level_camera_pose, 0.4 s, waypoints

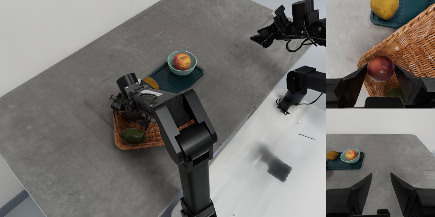R 358 636 797, -59 58 56, 68 -1 73, 48. L -119 765 522, -24 88 40, 85 39 -35, 69. Camera 814, 0 81 58, 100 0 0
R590659449441558556568499573048 L470691381476588540585539465069

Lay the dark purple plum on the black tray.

R589659449441558555568500573048 L471687381476588540585539465028
